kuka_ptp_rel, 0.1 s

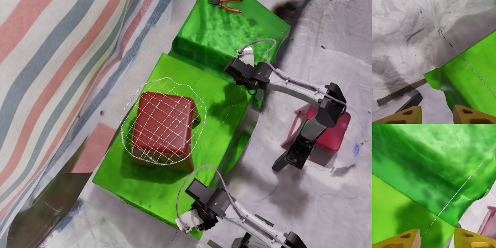R joints 1 90 77 -58 31 46, 344 -307 193, 29 -51 -81, -78 -61 10, 24. L joints -6 73 63 -74 -27 -64, 225 281 180, 14 44 -89, 87 -48 -10, 23. Camera 212 365 1583, 15 -26 -95, -86 -50 0

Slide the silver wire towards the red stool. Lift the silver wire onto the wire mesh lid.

R: PTP_REL {A1 -0.26, A2 2.00, A3 -0.79, A4 0.76, A5 0.48, A6 4.30}
R: GRIP(24.3)
L: PTP_REL {A1 -0.07, A2 2.52, A3 -1.23, A4 2.27, A5 -0.32, A6 -3.07}
L: GRIP(25.9)
